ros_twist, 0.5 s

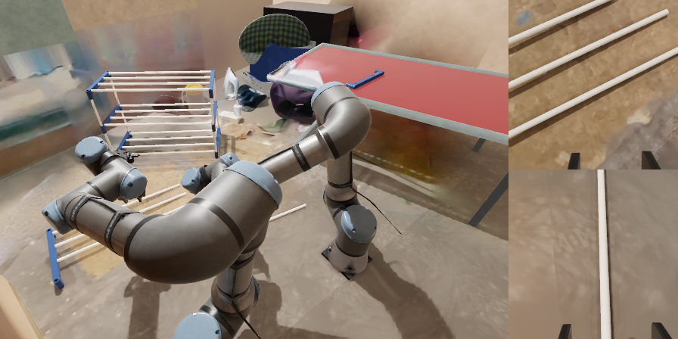R 342 -62 115, -9 -58 -81, -99 16 0, 58. L 529 290 247, 30 -16 -94, -45 -89 0, 45. Camera -271 322 926, 63 -45 -63, -58 -81 -1

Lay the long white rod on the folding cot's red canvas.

right_twist: {linear: {x: -0.006, y: -0.036, z: -0.131}, angular: {x: 0.00, y: 0.00, z: 0.00}}
right_gripper: {position: 0.042}
left_twist: {linear: {x: 0.000, y: 0.000, z: 0.000}, angular: {x: 0.00, y: 0.00, z: 0.00}}
left_gripper: {position: 0.045}
